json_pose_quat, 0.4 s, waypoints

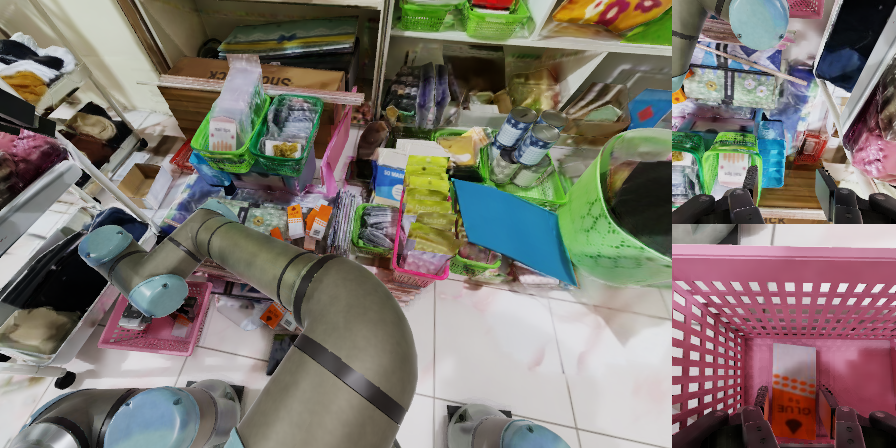R 210 427 32, -18 0 -98, 0 100 0, 45. L 360 461 508, 47 0 -88, 0 100 0, 49. Camera 81 -1 757, 51 6 -86, 8 -100 -2
{"right": {"position": [0.210, 0.427, 0.032], "rotation": [0.089, -0.002, -0.996, 0.001], "gripper": 0.045}, "left": {"position": [0.360, 0.461, 0.508], "rotation": [0.243, 0.000, 0.970, 0.002], "gripper": 0.049}}

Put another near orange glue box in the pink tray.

{"right": {"position": [0.211, 0.418, 0.118], "rotation": [0.086, -0.010, -0.996, 0.001]}, "left": {"rotation": [0.244, 0.000, 0.970, 0.002], "gripper": 0.050}}
